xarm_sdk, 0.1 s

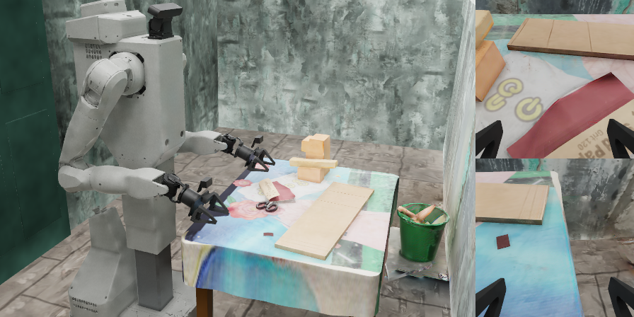R 452 -255 94, 93 -2 -36, -2 -100 0, 89. L 446 255 95, 93 2 -37, 3 -100 1, 89. Base. Head 0 24. Camera 1141 -1690 883, -37 86 -34, 92 40 0
right.set_servo_cartesian([452.1, -255.5, 93.9, 179.4, -68.6, -0.7])
right.set_gripper_position(841)
left.set_servo_cartesian([445.6, 255.3, 95.4, 179.0, -68.5, 2.4])
left.set_gripper_position(842)
base.move(0.0, 0.0, 0.0)
head.move(0.0, 24.5)

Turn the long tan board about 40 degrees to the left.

right.set_servo_cartesian([452.2, -255.5, 94.1, 179.4, -68.6, -0.7])
right.set_gripper_position(848)
left.set_servo_cartesian([445.6, 255.3, 95.2, 178.9, -68.5, 2.5])
base.move(9.0, 4.0, -0.1)
